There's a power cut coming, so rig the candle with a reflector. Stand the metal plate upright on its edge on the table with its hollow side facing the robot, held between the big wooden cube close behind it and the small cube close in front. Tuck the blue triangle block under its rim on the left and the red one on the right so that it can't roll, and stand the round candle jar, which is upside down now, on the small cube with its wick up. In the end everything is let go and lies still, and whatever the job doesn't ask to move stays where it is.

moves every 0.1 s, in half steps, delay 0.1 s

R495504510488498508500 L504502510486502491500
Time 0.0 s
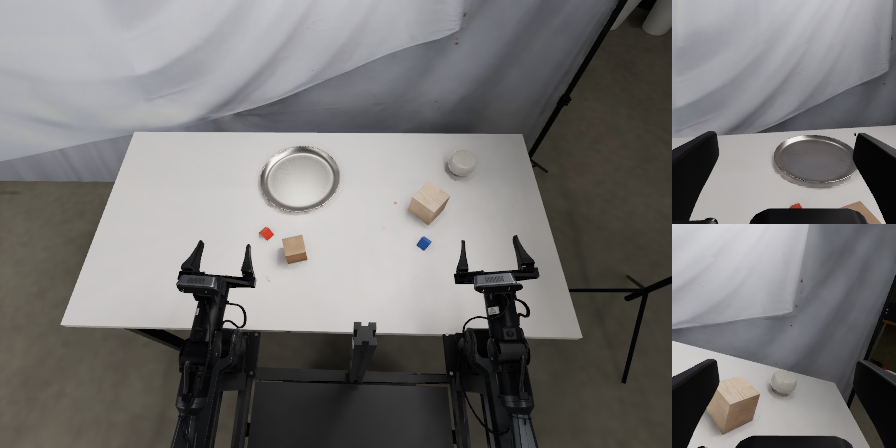C562 R577683333500492600596473497100 L432685331508493599600505493100

R492508518478494518500 L506504519474504483500
R485514533459494532492 L513510537452502471490
R480516543449492542492 L515514551436502461490
R475526553439498549490 L520526566427494456489
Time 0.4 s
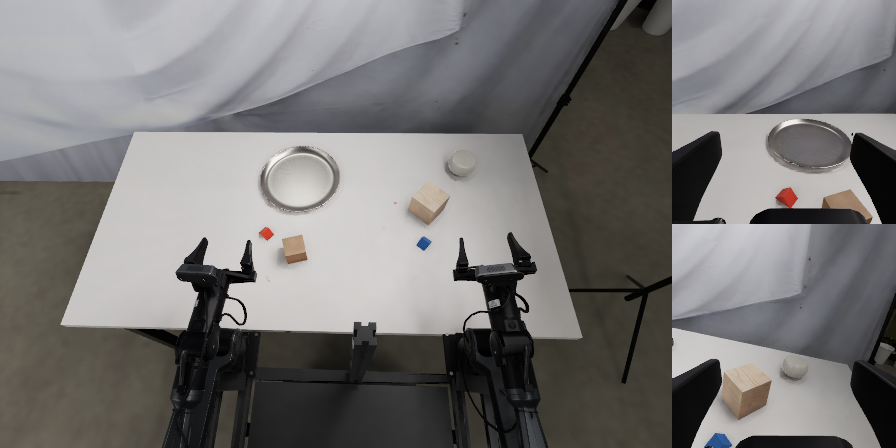C562 R576685337497511599599486504093 L433686335509515598599492492091

R472534558435502550494 L520534571422488455493
R468542560433508549491 L518546576426480459490
R477528540456508532494 L514536553449482474492
R479532539455512528500 L511540556450478478500
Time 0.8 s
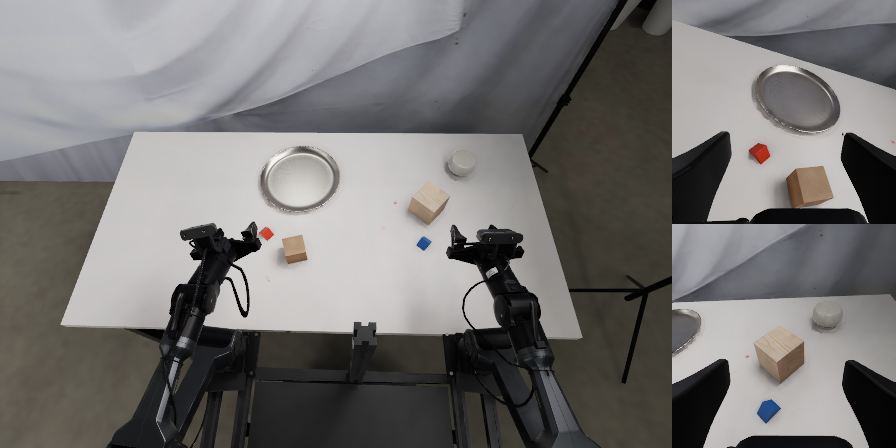C562 R571692345491544589599515502081 L436692346509551586595469509078

R474546546447518525493 L512560566441470481492
R468560554437524529493 L516582578429462479493
R467576555431532526491 L516608578428454485489
R464588552431534520494 L513624575428450493492
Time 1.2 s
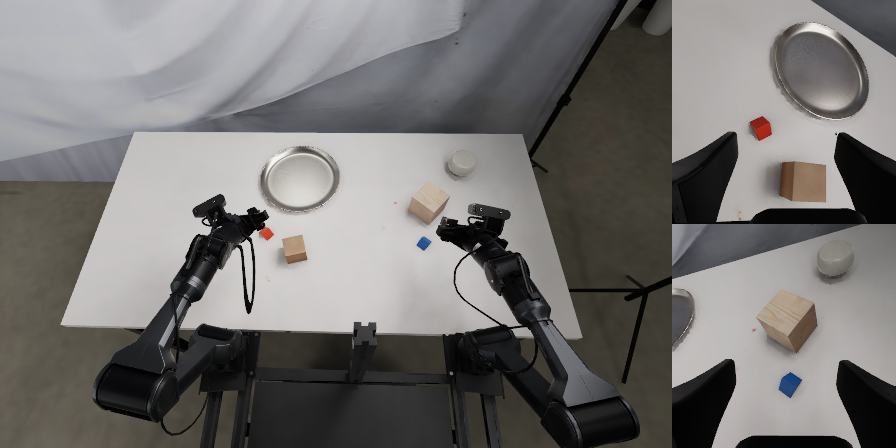C562 R567699352492567574596526487073 L437702357502575566588467534070

R463600545430540513491 L509638563433446502490
R463610540432544506493 L507640554439444508493
R466612529435546498491 L503618535453454511493
R470616520439548491494 L501594521466464513500
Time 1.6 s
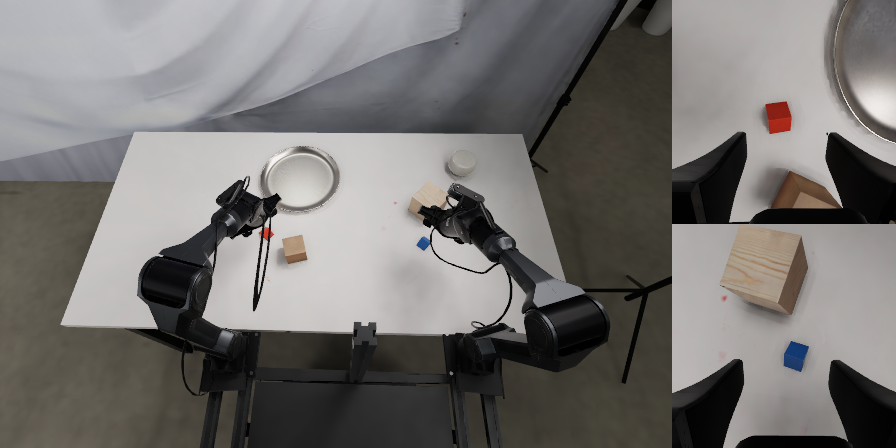C562 R560720360501593537585519451060 L439727369485595528570490570056

R478596509454540488494 L500554508481480509500
R487576504465532486500 L500524503491490505500
R496542501481518491500 L500506500496496504500
R499516501492508494500
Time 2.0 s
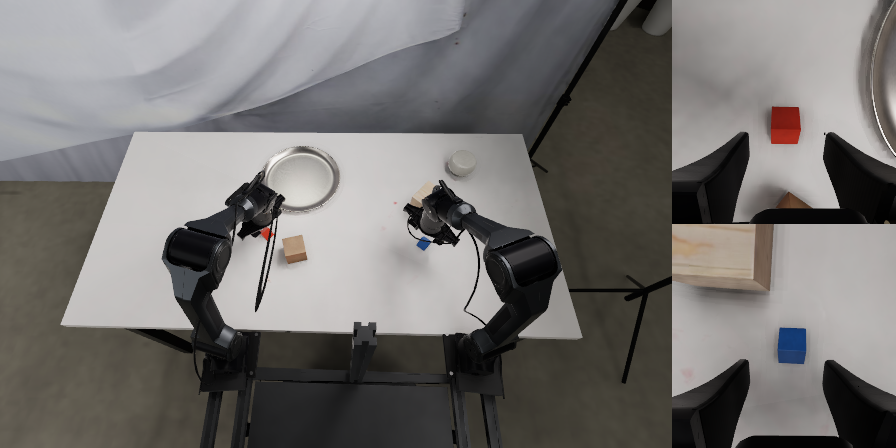C562 R556733362510598516576503435054 L439733370481596520565497576055

R503502500
L501504499
L501504499
hold
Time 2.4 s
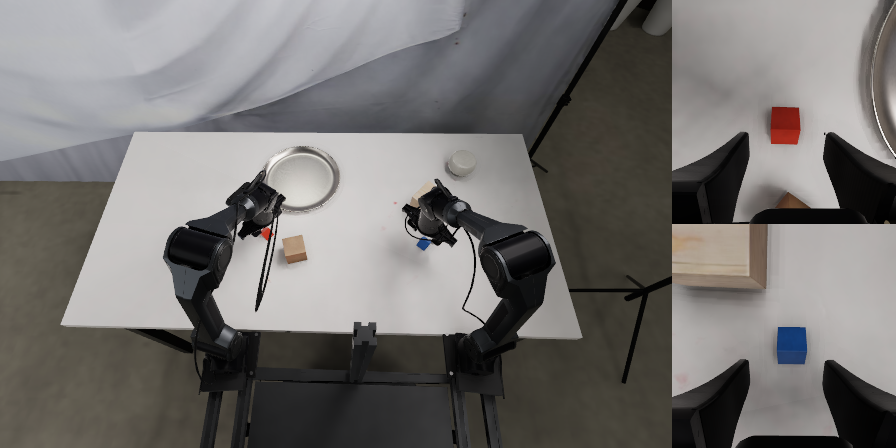C562 R556734362511598513574501433054 L439733370480596519564499577055

hold
hold
hold
hold
